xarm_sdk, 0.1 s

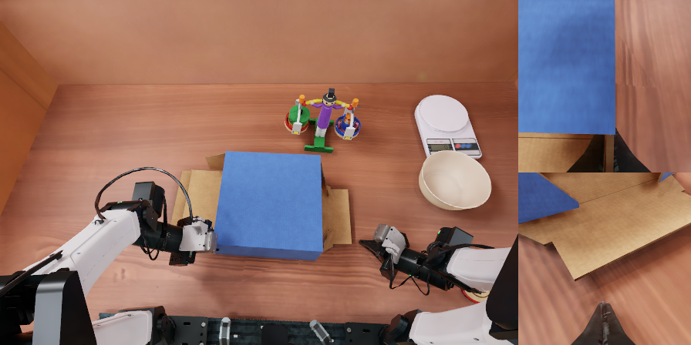R 215 -224 13, 46 69 -55, 84 -55 2, 0. L 182 148 77, -3 -71 -70, -100 4 0, 2. Camera 49 6 752, 44 5 -90, 3 -100 -4
right.set_servo_cartesian([214.9, -224.5, 12.9, 178.0, -56.6, 58.6])
right.set_gripper_position(0)
left.set_servo_cartesian([181.6, 148.0, 76.8, -179.8, -45.6, -92.4])
left.set_gripper_position(23)

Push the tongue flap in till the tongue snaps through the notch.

right.set_servo_cartesian([217.8, -208.6, 11.1, 179.2, -56.1, 57.9])
left.set_gripper_position(0)
